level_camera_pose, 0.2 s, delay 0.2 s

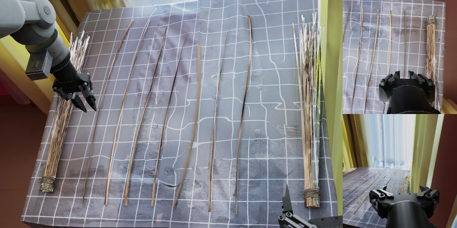R 65 692 301, -1 25 97, 100 -2 1, 102. L -434 810 611, 1 100 -9, -100 1 4, 26. Camera 869, -22 80 55, 97 26 0
R516673325499525597600498501102 L391703403501600491400501504026

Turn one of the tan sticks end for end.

L391704403499600491400500510026
